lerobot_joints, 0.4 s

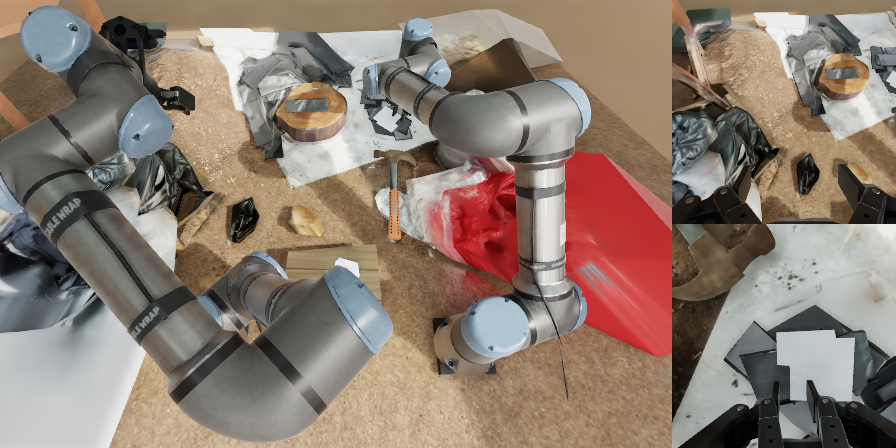R joints -72 -133 -74 -64 90 -122, 744 -201 36, 0 0 -100, 64 77 0, 31. L joints -45 -54 -110 -85 69 42, 380 360 416, 48 -3 -88, -2 -100 2, 88. Camera -194 39 1002, 48 -2 -88, -1 -100 2
{"right_j1.pos": -71.9, "right_j2.pos": -133.1, "right_j3.pos": -73.5, "right_j4.pos": -63.7, "right_j5.pos": 90.0, "right_j6.pos": -122.2, "right_grip.pos": 35, "left_j1.pos": -45.4, "left_j2.pos": -53.7, "left_j3.pos": -110.4, "left_j4.pos": -85.4, "left_j5.pos": 69.1, "left_j6.pos": 41.7, "left_grip.pos": 100}

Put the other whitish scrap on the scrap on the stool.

{"right_j1.pos": -71.8, "right_j2.pos": -133.2, "right_j3.pos": -73.7, "right_j4.pos": -63.2, "right_j5.pos": 90.0, "right_j6.pos": -122.6, "right_grip.pos": 35, "left_j1.pos": -45.4, "left_j2.pos": -53.7, "left_j3.pos": -110.4, "left_j4.pos": -85.4, "left_j5.pos": 69.1, "left_j6.pos": 41.7, "left_grip.pos": 100}
